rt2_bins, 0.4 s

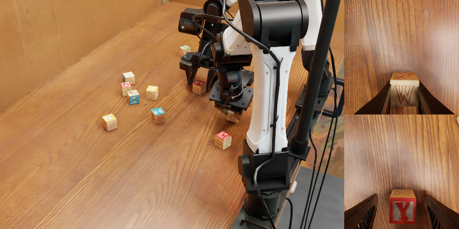R 319 -147 23, 5 36 -93, 99 -16 -1, 59. L 173 -54 27, 0 -37 -93, -100 -1 0, 30. Camera -114 841 673, 38 -72 -57, -88 -47 0

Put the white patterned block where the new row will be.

0 128 128 128 128 128 128 104 128 128 128 128 128 128 223
